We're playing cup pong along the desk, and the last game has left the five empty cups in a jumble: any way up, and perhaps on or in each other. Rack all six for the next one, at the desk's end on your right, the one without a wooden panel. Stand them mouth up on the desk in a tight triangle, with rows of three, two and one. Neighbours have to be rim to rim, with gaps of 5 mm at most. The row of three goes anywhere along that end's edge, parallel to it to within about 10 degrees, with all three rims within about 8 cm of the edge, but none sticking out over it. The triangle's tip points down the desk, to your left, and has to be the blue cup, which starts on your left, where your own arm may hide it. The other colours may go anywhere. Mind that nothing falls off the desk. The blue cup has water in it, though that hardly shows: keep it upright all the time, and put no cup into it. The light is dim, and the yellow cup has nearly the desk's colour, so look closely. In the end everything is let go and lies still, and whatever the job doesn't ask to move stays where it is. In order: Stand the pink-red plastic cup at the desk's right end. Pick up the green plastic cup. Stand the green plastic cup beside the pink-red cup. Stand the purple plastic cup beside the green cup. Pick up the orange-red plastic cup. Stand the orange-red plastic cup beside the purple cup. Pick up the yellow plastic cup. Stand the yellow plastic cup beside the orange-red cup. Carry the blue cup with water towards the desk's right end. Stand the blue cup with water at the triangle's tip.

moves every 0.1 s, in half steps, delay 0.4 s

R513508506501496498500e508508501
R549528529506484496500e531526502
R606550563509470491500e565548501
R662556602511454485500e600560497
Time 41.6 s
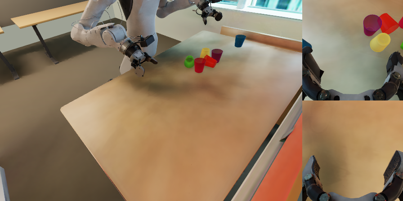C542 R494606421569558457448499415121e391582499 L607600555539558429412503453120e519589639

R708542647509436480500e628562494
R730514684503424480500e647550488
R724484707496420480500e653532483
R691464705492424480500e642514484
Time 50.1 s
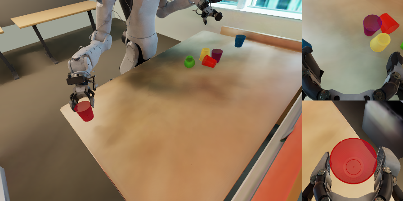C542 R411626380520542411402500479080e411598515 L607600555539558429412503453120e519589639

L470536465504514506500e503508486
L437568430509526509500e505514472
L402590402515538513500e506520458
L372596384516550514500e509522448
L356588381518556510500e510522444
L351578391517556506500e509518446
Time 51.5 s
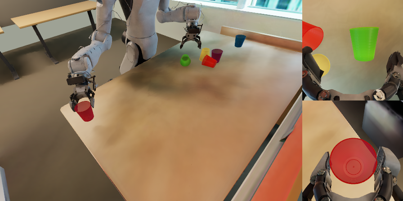C542 R411627380519542411402500479080e411598515 L559631519488577438402499518120e522596622

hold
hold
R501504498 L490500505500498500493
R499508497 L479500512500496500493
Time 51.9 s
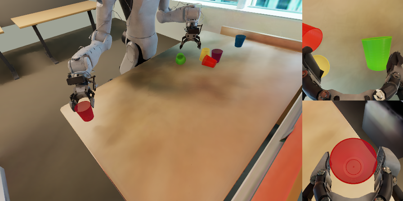C542 R411627380519542411402500479080e411598515 L559631518488577438402499518120e522596621

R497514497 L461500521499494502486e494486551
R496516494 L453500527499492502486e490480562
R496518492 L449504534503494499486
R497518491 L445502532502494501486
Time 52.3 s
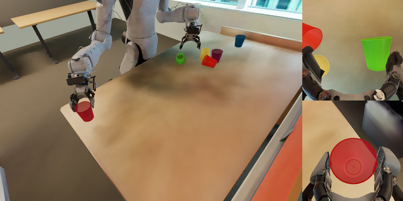C542 R411628380519542411402501479080e411598515 L557631519489577438401500517114e520595624

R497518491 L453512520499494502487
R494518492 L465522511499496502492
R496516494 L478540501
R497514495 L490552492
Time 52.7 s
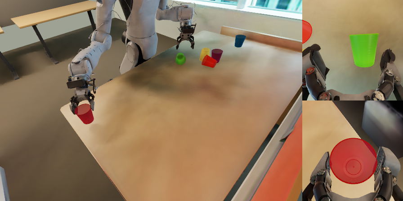C542 R410631379519542411402501479080e411598514 L550631524493577437401500512097e516592631

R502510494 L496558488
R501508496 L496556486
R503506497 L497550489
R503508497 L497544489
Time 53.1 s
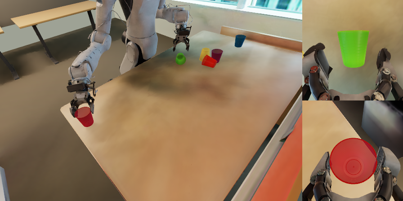C542 R408636378519542411402501479080e411598512 L544638525494577437400499509087e512590635

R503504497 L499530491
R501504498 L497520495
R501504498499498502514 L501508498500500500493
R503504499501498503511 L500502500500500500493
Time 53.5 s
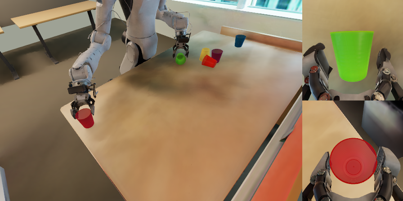C542 R408637378519542411402501479080e411597512 L544647522493577437400499509087e513591633

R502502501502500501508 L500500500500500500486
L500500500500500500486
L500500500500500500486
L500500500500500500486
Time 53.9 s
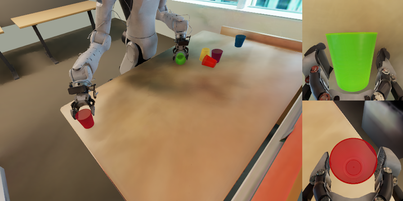C542 R408638378520542411402500479086e411597511 L543651521493577437400499509083e513591632

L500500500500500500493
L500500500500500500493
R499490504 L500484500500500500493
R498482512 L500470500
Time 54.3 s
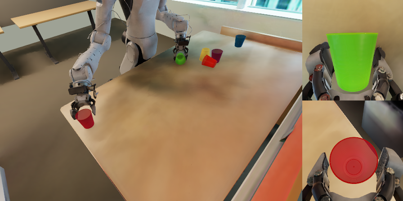C542 R409638378519542412402500479090e411597512 L543651521493577437400499509071e513591632

R494462525 L501434498
R490448537 L502410501
R488436536 L503394497
R491434533 L503394497
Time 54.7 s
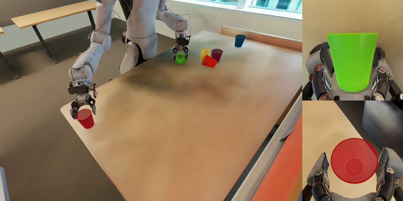C542 R409637378520542412402500479090e411597512 L543649521493577437400499509071e513591632

R492450523 L503418497
R496466513 L506442496
R497486508 L504474499
R499494504 L503490497
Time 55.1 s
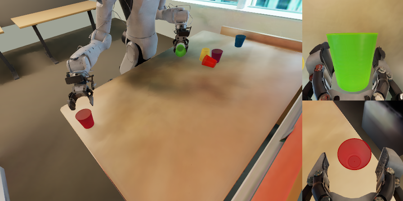C542 R408626385520543412402501479090e410598519 L543633522493578438400498510071e511592631

L502498501
hold
hold
L495494484496502501490e505504491
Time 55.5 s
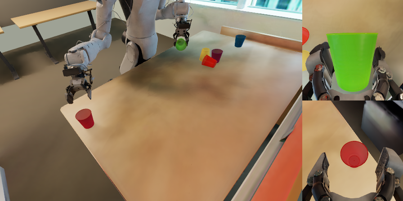C542 R407620387520542411402500479090e409598521 L543623521493577437400499510071e512593628

L473480441487512502490e522514472
L444462389473526504490e544522445
L420444355465538505490e562526422
L404434352465544505490e573522408
L397430365466546501490e576512403
L404438390471542499490e572502410
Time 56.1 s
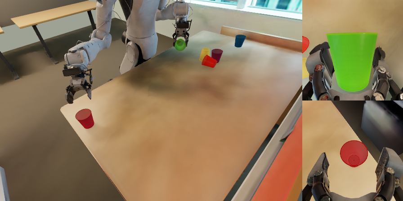C542 R407620387520542411402500479090e409598522 L540620513489573432401499515071e514594625

L421456421480534497490e558496427
L450474454489522496490e537494451
L478490482497510497490e516496478
L495498496
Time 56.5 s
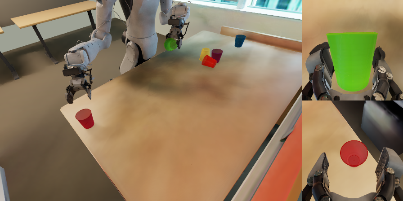C542 R407620387519542411402500479090e409598522 L521607486465554423410503543071e527597609

hold
hold
hold
R507498498e498500499
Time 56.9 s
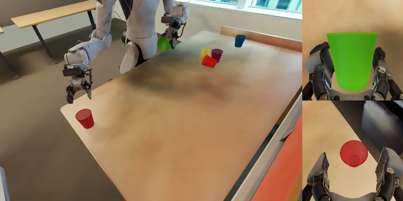C542 R407620387519542411402500479090e409598522 L512602478456549425416508554071e534597600

R528494499500496494500e498500499
R561486501503490486500e497498497
R591478505507486479500e495498496
R620472513511482474500e493498496
R647468528515476469500e491496495
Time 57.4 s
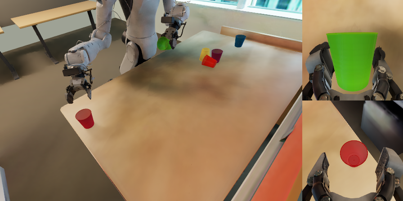C542 R409620387521542412402502478090e409598522 L512602478456549425416508554071e534597600

R668466547518468466500e491496495
R682466569523462463500e491496495
R689464592529458463500e491496495
R688460619533454465500e491496495
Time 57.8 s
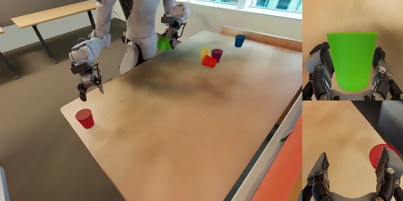C542 R428616389536543417407520470090e408597521 L512602478456549425416508554071e534597600

R680454642534448467500e491496497
R663450662535446470500e489496494
R637446670534446473500e491496495
R610448669532446479500e491496495
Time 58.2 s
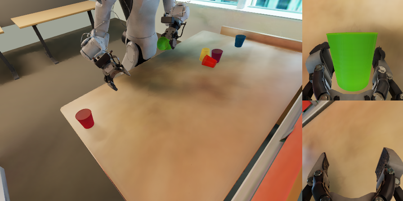C542 R465609406567542440427551455090e407597520 L512602478456549425416508554071e534597600

R581450656529452482500e493496496
R557454633523460487500e495496496
R535466602518470491500e494498498
R520480561510480495500e497498497
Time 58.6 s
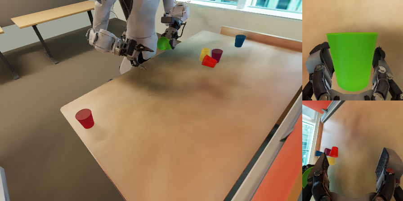C542 R496599439592535481460577450090e405596520 L512602478456549425416508554071e534597600

R507494523505492497500e499500497
hold
hold
hold
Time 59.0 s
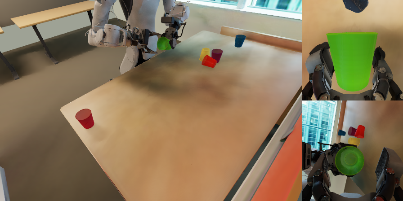C542 R507590465596527512481588456090e404596519 L512602478456549425416508554071e534597600

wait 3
R506504508
R509510516
R516516528
R519518532e485494514
R518514529497500501500e485492508
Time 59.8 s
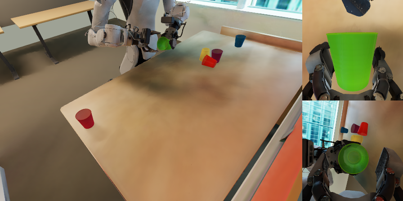C542 R507590465596526513481588457090e404595520 L512602478456549425416508554071e534597600

R513514525
R512510521
R511508516
R508508513
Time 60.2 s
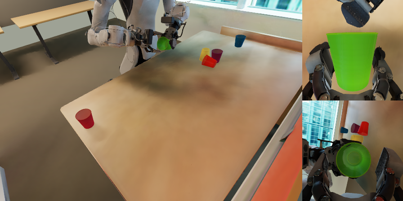C542 R511593470596527512481588456090e403595522 L512602478456549425416508554071e534597600

R506506513
R506504508
R506504508
R507506511
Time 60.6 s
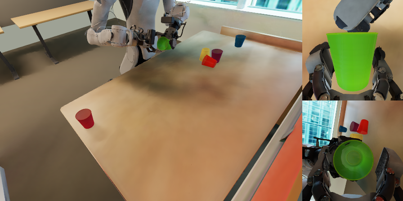C542 R513595473595527512480588456090e402595524 L512602478456549425416508554071e534597600

R505504510
R503500505501498498493
R501500503501500498493
R500500500500500500486
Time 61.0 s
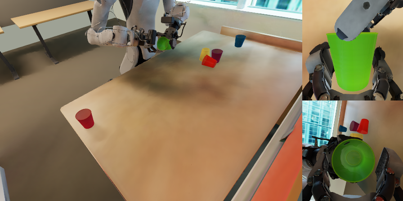C542 R514596475595527512480588456090e402595525 L512602478456549425416508554071e534597600

R500500500500500500486
R499498502500500500486
R499498502500500500486
R501498503500500500493
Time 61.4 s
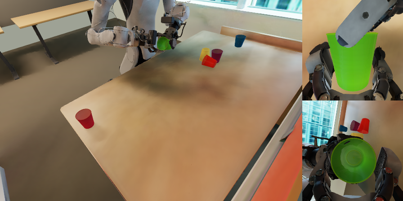C542 R515596475596527512481588456083e402595525 L512602478456549425416508554071e534597600

R502500501500500500493
R502500501500500500493
hold
hold
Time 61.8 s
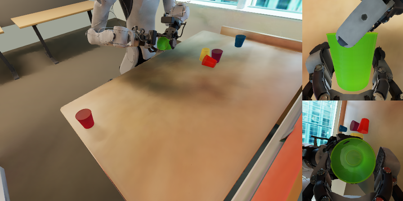C542 R514596475596527512481588456080e402595526 L512602478456549425416508554071e534597600

hold
L500502500499500502514
L500500500499500502514
L500500500500500500511
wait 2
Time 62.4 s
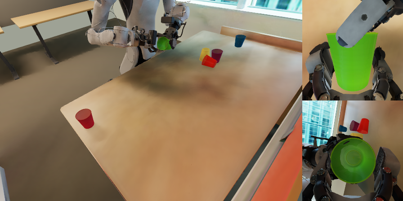C542 R515597475595527512481588456080e402595526 L512602478456549425416508554072e534597600

hold
hold
R492494491 L504502506
R488490485 L508506513
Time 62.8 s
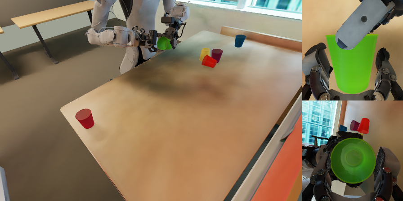C542 R515596476596527512481588456080e402595525 L512602478456549425416507554084e534597600

R481486475 L514510521
R480484472 L517510525
R482486473 L516508520e527496526
R487490481 L513506517e530494523
R490494486 L511506516
R493496489 L509504516
